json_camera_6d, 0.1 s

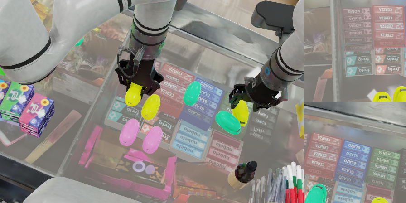R 194 6 829, -15 36 92, 98 14 11, 44. L -33 -24 796, -16 48 86, 92 38 -5, 24. Camera 709, 19 -50 -85
{"right": {"position": [0.194, 0.006, 0.829], "rotation": [0.090, -0.921, 0.379, 0.984, 0.140, 0.108], "gripper": 0.044}, "left": {"position": [-0.033, -0.024, 0.796], "rotation": [0.353, -0.789, 0.503, 0.922, 0.383, -0.046], "gripper": 0.024}}

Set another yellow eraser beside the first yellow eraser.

{"right": {"position": [0.192, 0.011, 0.839], "rotation": [0.087, -0.920, 0.383, 0.985, 0.136, 0.104], "gripper": 0.044}, "left": {"position": [-0.035, -0.019, 0.803], "rotation": [0.352, -0.790, 0.502, 0.922, 0.384, -0.042], "gripper": 0.000}}
